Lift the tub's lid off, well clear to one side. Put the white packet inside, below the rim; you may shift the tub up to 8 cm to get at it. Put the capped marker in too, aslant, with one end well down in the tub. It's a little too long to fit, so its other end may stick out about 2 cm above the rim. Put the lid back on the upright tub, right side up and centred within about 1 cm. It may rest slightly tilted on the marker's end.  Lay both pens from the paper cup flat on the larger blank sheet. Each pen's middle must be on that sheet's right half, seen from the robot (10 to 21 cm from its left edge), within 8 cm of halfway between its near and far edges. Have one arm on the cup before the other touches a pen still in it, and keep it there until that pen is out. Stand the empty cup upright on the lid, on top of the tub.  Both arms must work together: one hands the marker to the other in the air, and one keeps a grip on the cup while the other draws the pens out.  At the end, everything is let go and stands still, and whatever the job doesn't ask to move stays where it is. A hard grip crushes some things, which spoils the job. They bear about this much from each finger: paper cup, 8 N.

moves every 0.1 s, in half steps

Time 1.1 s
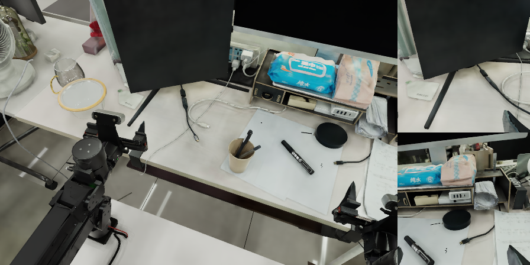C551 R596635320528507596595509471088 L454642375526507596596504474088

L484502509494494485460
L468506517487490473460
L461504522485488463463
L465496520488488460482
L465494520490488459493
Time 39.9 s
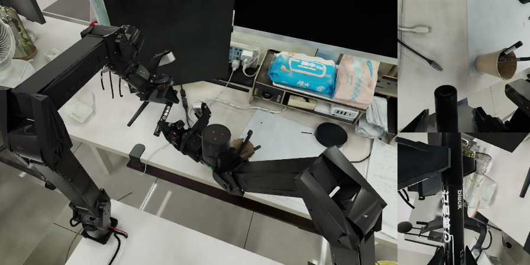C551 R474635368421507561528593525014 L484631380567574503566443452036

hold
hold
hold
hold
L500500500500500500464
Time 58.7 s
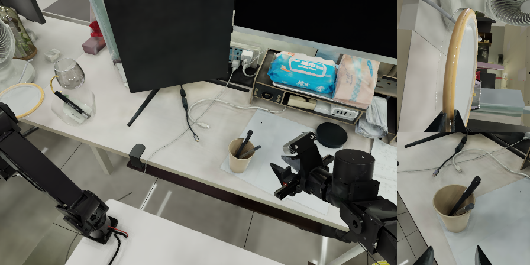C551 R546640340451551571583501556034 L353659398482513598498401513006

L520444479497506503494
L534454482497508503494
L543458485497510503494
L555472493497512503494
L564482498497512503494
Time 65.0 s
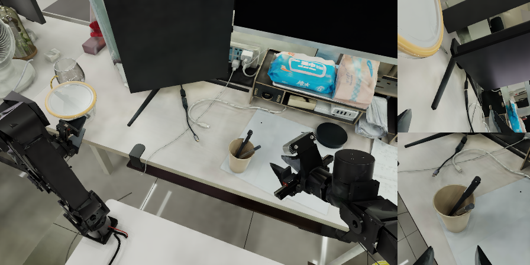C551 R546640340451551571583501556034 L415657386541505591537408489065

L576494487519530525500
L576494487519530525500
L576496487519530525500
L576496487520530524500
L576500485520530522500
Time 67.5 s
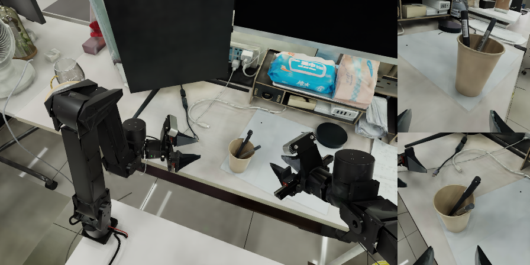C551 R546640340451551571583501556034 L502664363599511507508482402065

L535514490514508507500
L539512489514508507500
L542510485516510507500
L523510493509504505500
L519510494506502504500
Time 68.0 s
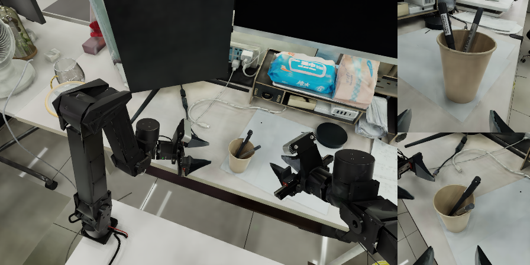C551 R546640340451551571583501556034 L509666361599514501502490400065

L521508494506504504500
L521508494508504503500
L517508495508502503500
L516506496506502504500
L514506497506502504500
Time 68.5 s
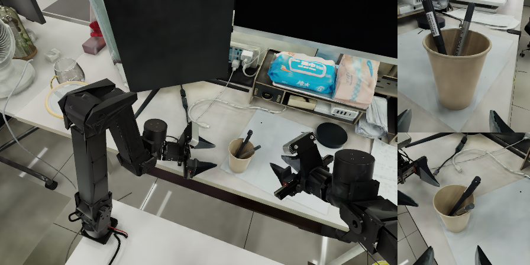C551 R546640340451551571583501556034 L514667359599517497498495400065

L514506497506502504500
L514504497506502504500
L508504499
hold
hold
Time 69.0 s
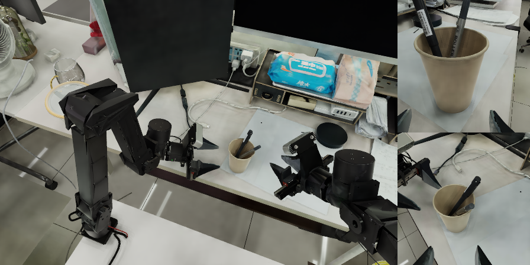C551 R546640340451551571583501556034 L515668359598518496497497400065

hold
R494506507506512509500 L516502502502500499522
R488512513509526516500 L529504501502500499522
R489510520513534521500 L538506502500500500513
R492504523514538525500 L538506504
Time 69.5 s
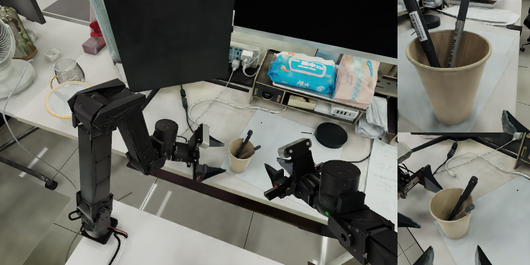C551 R543643342457544579589506545034 L521669359598519495496499400087

R494504522517540526500 L545506504
R496504521517540526500 L549508504
R497500520517540526500 L553510503
R497498519517538526500 L551510503
R501494513514526518500 L533506502
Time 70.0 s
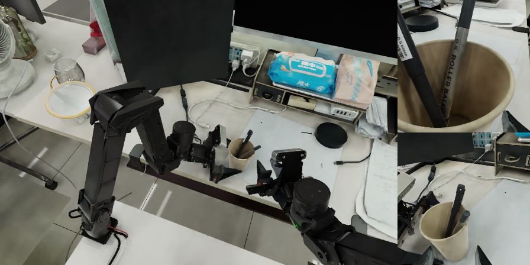C551 R540646346474530592596517522034 L532671359598519495496499400087

R503496512514528518500 L514502503
R498502512515532522500
R497508510517536526500
R500502511519538527500
R500500511519536525500
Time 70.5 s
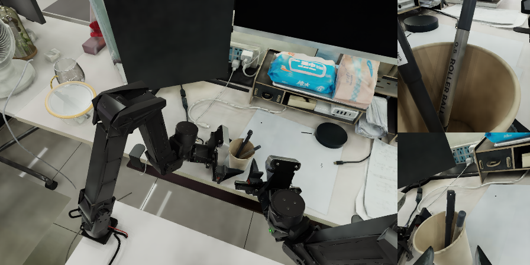C551 R539649348492519598595530502034 L533671359598519496496499400087

R501498508518532523500
R502498506514526520500
R502500506514524518500
R500504504511524517500
R500506504511526517500
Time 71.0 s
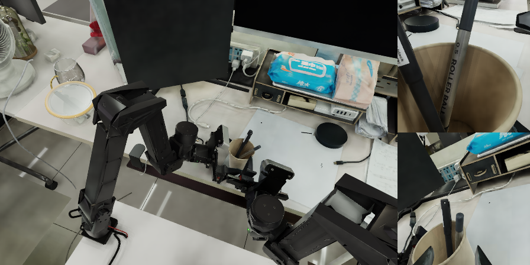C551 R537651350509509599590542488034 L533671359598519496496498400087

R503504501508518514500
R506500500505510507500
R506498498
R504500499
R504500499
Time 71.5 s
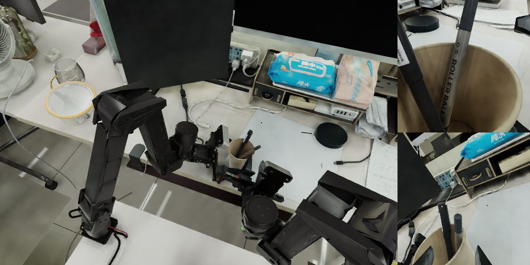C551 R538651351514507599587546484034 L533671359598519496496498400087

R504500499
hold
hold
hold
L500500500500500500495
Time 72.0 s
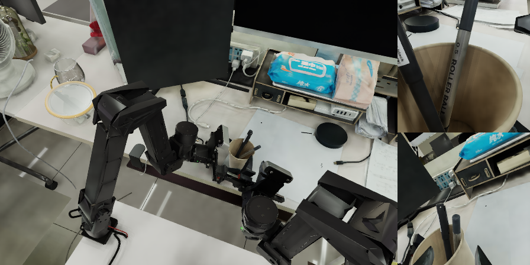C551 R538651350515507599587546484034 L533671360598519496496498400086

L500500500500500500495
L499500498500500500495
L500500500500500500495
L498500501500500500495
L498500501500500500495
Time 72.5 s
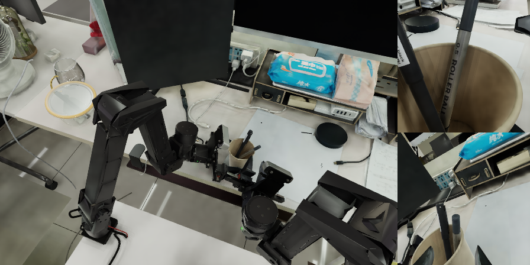C551 R538651350515507599587546484034 L533671360598519496496499400078

L499500498500500500495
L499500498500500500495
L500500500500500500495
L500500500500500500495
L500500500500500500495
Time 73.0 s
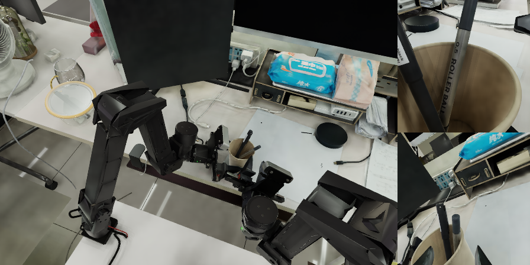C551 R538651350515507599587546484034 L533671359598519496496498400070

L500500500500500500495
L500500500500500500495
hold
hold
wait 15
L500500500500500500495
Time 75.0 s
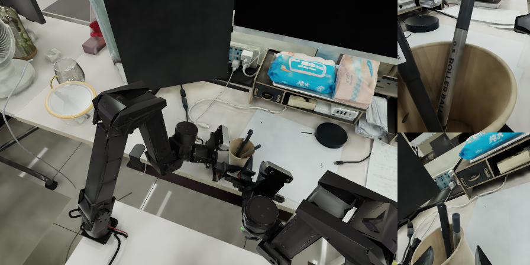C551 R538651350515507599587546484034 L533671359598519496496498400065

L500500500500500500495
L500500500500500500495
L500500500500500500508
hold
hold
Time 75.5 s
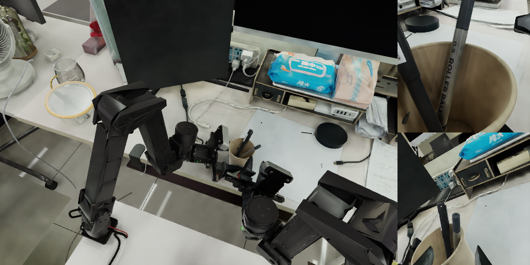C551 R538651350515507599587546484034 L533671359598519496496498400064

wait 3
R503502518
R505502535
R505506539
R501508530
R502508525
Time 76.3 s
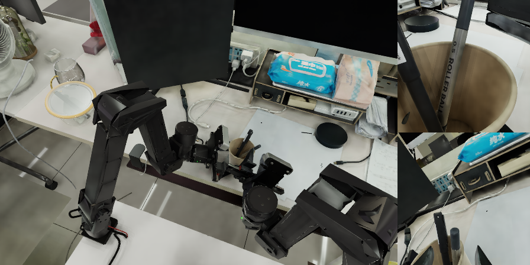C551 R539650356516506599587547483034 L533671359598519496496498400064

R500506522
R499506520
R500506517
R500506517
R500506517
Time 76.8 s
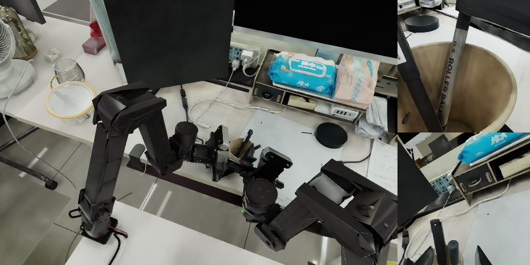C551 R540651361516506599587547483034 L533671359598519496496498400064

R499506513
R499506507
R497504503
R499504503
R498504501
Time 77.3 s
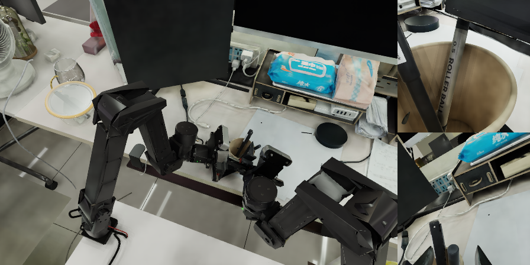C551 R540651362516506599587547483034 L533671359598519496496498400064

hold
hold
hold
R500500500500500500467
R500500500500500500466
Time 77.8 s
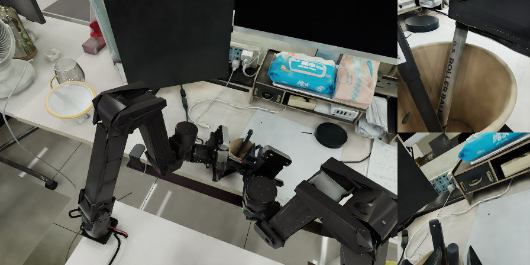C551 R540651362515507599587547484015 L533671359598519496496498400064

R500500500500500500480
R500502500500500500493
R500502500500500500493
R500500500500500500493
R506474493
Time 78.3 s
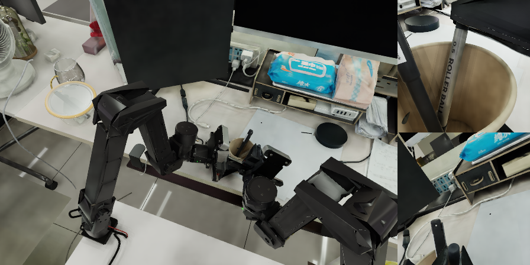C551 R540651362515507599587547484008 L533671359598519496497498400064

R511446489
R512426487
R512426487
R513430488
R512428493
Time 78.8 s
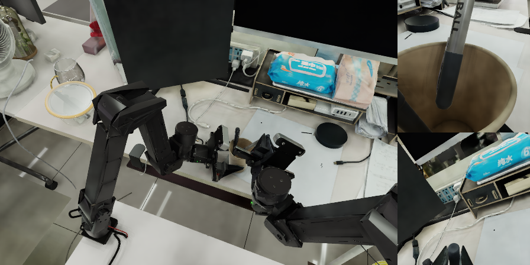C551 R543634359515506599587547484008 L533671359598519496497498400064

R511428496
R512426497
R526450507483498500493
R541472516468494502493
R550500523458492502493
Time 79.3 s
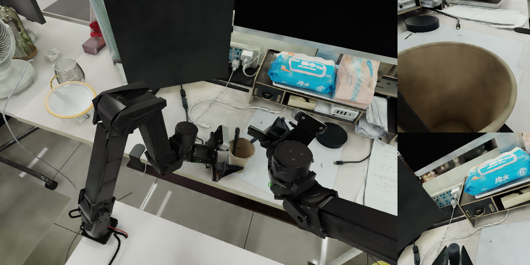C551 R548621360515514598587546480008 L533671359598519496497498400064

R550516523456492503493
R545526521454492503493
R540526519457490504493
R529536514457490504493
R522546513456492503493
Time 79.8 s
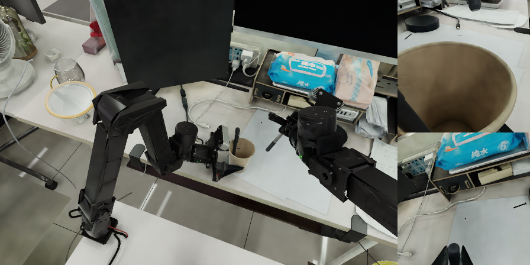C551 R560628366508551586588538470008 L533671359598519496497498400064

R514552509456492503493
R514552507457492504493
R511554506458492504493
R511554506458492504493
R509554507458492504493
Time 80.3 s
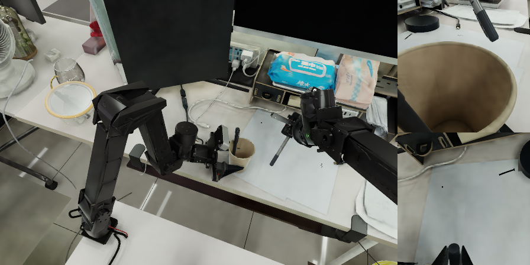C551 R563641368503575566588529463008 L533671359598519496497498400064

R511554506458492502493
R510554504458492502493
R512552504458492502493
R512552504458490502493
R512552504458490502493
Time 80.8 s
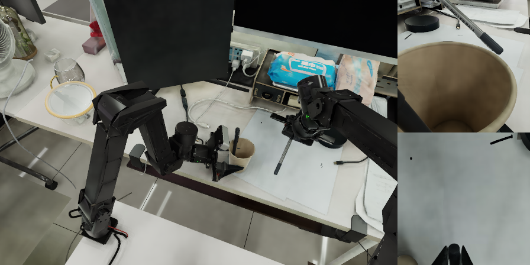C551 R566656371498594534590517459008 L533671359598519496497498400064

R512554502456490503493
R511552500456492503493
R512552497456492503493
R512550497456492503493
R509530494471494503493
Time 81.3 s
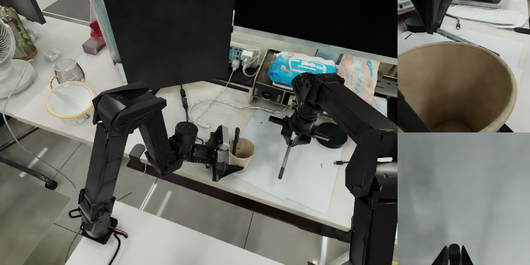C551 R569670373495600501592505460008 L533671359598519496497498400064

R505526491479496502493
R503522497486496501493
R503530497486496501493
R504522494487496501493
R503514497494498500493
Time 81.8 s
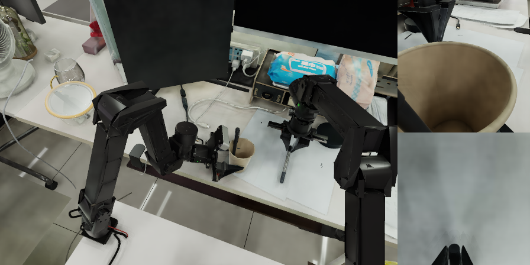C551 R570676373495599491592501462008 L533671359598519496497498400064

R499510498
R499512498
R499514498
R499514498
R499514498
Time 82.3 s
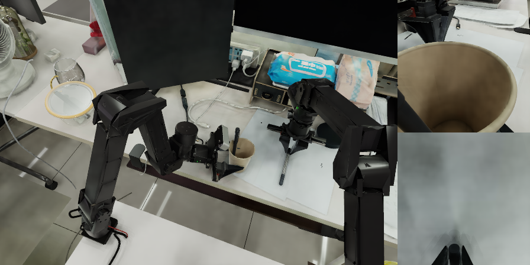C551 R570679373495599490592501462008 L533671359598519496496498400064

R499508498
R499504498
hold
hold
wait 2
R501500502500498500527
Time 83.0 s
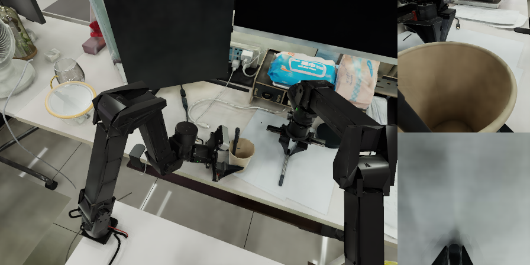C551 R570680373494599490592502462011 L533671359598519496496498400064

R501500502500500500527
R502500499500500500520
hold
hold
hold
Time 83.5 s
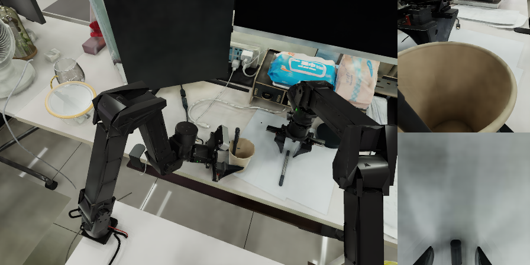C551 R570681373494599490593502462034 L533671359598519496496498400064

hold
R500470500
R500442500
R488434496512494502500
R475442491521486504500
R464454495533482506500
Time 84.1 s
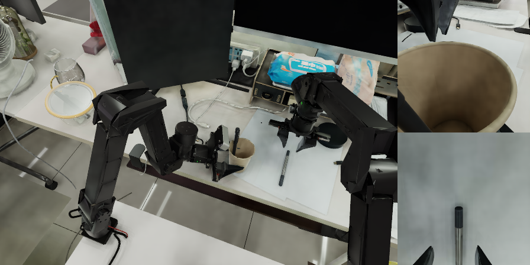C551 R568670371494600497594505466034 L533671359598519496496498400064

R458464502537480507500
R457468504540480508500
R459466506542478509500
R459466506542478509500
R460464507542480509500
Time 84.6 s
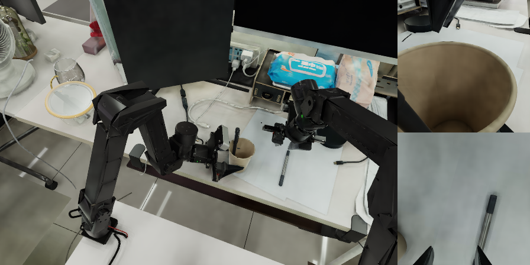C551 R560662368487596523597517485034 L533671359598519496496498400064

R460466507542480509500
R459464506542478509500
R459464506542478507500
R460464507542478507500
R459466506542480509500
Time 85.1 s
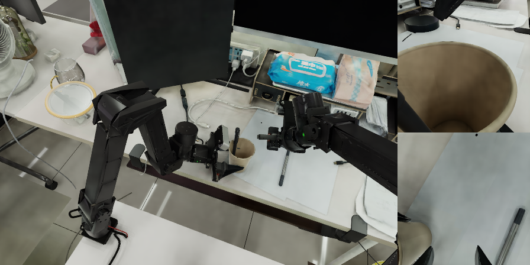C551 R552656366477585547597523506034 L533671359598519496496498400064

R458466504542480509500
R457466504544478508500
R457466504544478508500
R454468503544478508500
R451468502544480508500
